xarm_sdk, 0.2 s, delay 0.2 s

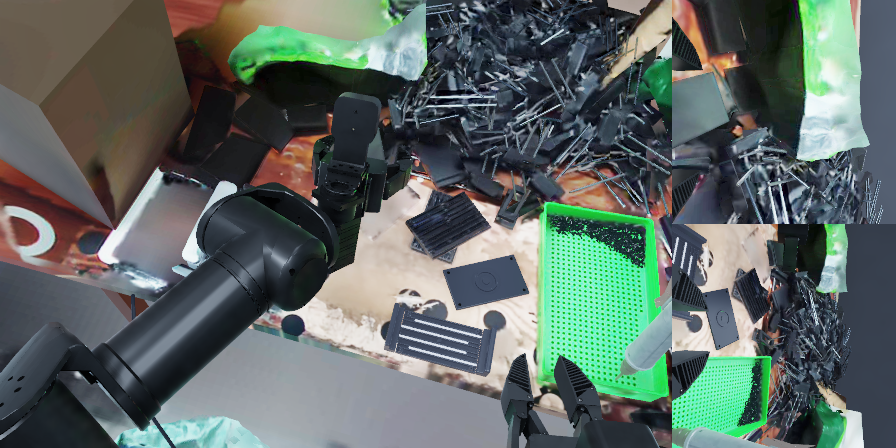R 315 -202 139, 89 -13 -43, -14 -99 0, 33. L 669 -66 41, 80 -27 -54, -31 -95 0, 80. Camera 155 17 770, 48 -3 -88, -7 -100 0
right.set_servo_cartesian([314.7, -202.2, 139.5, -179.7, -64.3, -8.4])
right.set_gripper_position(294)
left.set_servo_cartesian([669.3, -66.4, 40.8, 179.5, -57.1, -17.9])
left.set_gripper_position(720)

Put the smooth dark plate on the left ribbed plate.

right.set_servo_cartesian([314.9, -202.4, 139.6, -179.9, -64.3, -8.2])
right.set_gripper_position(301)
left.set_servo_cartesian([669.5, -66.6, 19.3, 179.5, -57.3, -14.0])
left.set_gripper_position(719)
